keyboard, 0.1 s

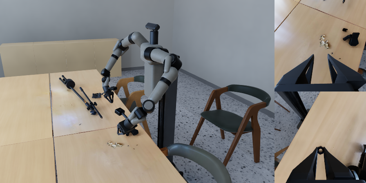R -216 769 1867, 37 87 -33, -66 -1 -75, 17. L -92 696 1227, -48 77 42, 66 1 75, 40. Base. Camera 832, 0 34 94, 100 0 0

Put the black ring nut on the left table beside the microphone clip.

R> d2 x5
